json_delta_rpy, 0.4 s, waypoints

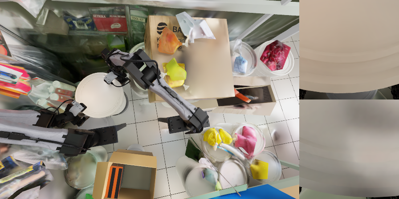R 348 125 -217, -21 18 -96, 76 64 -5, 94. L 149 378 -208, 22 -31 -92, -77 -63 3, 94. Camera 57 1 564, 15 -10 -98, -15 -99 7

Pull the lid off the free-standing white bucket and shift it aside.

{"right": {"position": {"x": 1.8, "y": 12.5, "z": 6.0}, "rotation": {"roll": 1.2, "pitch": -1.7, "yaw": -0.1}}, "left": {"position": {"x": 9.5, "y": 2.8, "z": 3.0}, "rotation": {"roll": 1.9, "pitch": -1.0, "yaw": 0.4}}}
